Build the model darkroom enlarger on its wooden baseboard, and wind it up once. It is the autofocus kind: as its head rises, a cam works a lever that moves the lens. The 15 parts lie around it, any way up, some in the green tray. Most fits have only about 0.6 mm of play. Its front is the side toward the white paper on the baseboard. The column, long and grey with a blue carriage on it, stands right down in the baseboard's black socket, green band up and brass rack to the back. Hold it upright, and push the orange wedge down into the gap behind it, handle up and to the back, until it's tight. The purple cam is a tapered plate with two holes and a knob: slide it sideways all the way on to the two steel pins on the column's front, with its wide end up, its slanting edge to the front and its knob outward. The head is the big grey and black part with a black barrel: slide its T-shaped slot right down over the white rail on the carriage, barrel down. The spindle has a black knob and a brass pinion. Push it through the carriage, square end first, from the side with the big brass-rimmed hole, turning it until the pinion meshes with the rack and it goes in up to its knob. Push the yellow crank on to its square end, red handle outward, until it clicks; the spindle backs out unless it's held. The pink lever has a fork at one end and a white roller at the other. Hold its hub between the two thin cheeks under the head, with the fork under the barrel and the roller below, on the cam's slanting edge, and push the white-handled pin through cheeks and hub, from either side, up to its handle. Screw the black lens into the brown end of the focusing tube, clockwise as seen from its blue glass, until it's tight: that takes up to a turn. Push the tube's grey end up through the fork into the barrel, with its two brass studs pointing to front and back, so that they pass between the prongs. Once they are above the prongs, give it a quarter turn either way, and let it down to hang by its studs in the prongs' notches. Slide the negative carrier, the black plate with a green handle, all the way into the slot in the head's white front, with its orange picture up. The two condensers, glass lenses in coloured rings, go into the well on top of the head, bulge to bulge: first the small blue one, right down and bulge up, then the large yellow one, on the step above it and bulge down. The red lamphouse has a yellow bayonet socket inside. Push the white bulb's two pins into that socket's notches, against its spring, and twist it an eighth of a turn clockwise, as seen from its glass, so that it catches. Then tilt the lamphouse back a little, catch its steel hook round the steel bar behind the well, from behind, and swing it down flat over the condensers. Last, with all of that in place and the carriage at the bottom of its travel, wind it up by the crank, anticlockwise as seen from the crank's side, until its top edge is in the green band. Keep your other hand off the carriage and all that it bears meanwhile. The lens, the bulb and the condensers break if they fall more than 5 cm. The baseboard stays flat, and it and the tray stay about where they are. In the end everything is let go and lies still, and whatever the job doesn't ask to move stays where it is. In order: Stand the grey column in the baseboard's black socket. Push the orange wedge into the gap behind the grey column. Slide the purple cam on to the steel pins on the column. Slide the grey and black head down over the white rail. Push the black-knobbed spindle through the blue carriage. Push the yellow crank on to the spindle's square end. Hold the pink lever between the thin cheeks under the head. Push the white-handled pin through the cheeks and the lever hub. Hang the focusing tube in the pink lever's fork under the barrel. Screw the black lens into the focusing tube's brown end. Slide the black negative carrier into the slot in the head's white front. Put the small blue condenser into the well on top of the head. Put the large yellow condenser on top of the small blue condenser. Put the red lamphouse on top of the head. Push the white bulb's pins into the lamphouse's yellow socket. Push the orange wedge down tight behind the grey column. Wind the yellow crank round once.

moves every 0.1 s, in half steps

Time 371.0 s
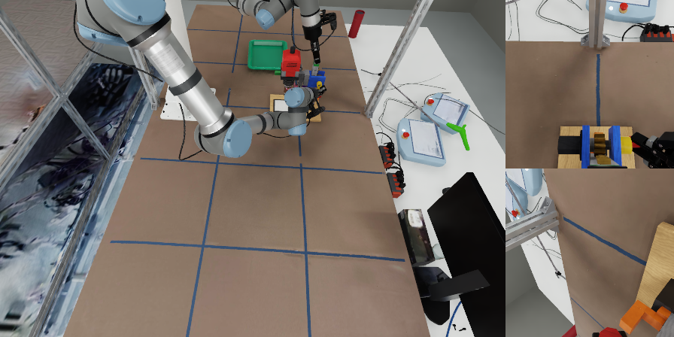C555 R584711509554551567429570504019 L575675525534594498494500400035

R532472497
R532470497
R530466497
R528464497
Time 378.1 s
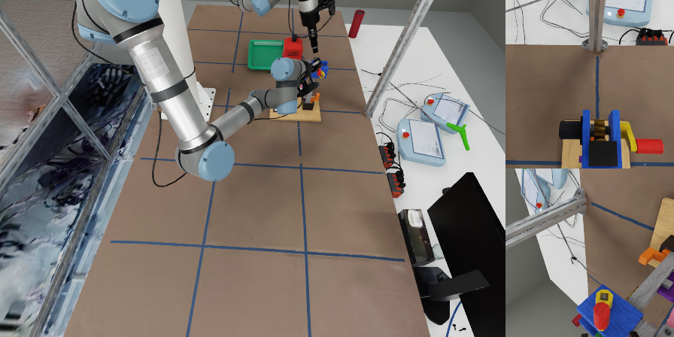C555 R567673501555550567430571505038 L570661526534594498494500400052

R499498490
R501500492
R501500494
R502502496
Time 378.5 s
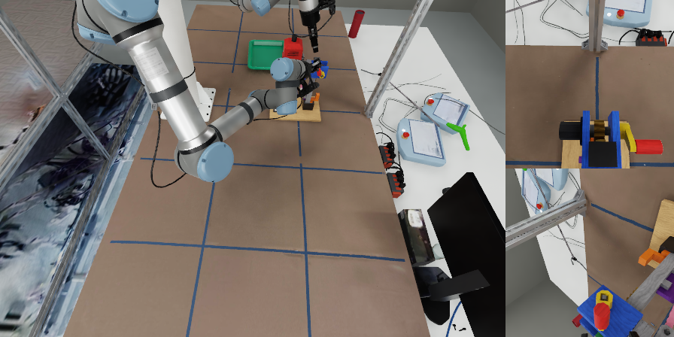C555 R567672500555550567430571505038 L570661526534594498494500400052

hold
hold
hold
hold
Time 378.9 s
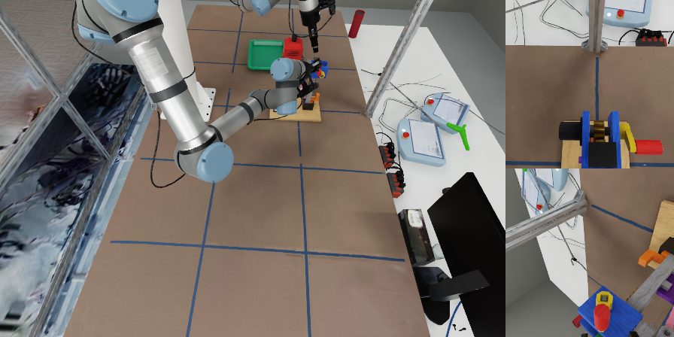C555 R567672500555550567430571505038 L570661526534594498494500400052

hold
hold
hold
hold
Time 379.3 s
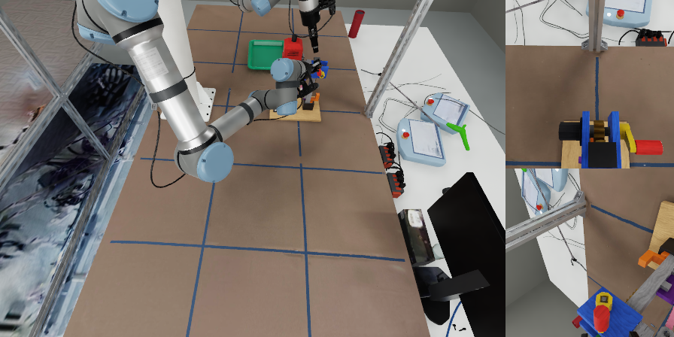C555 R567673500555550567430571505038 L570661526534594498494500400052

hold
hold
hold
hold
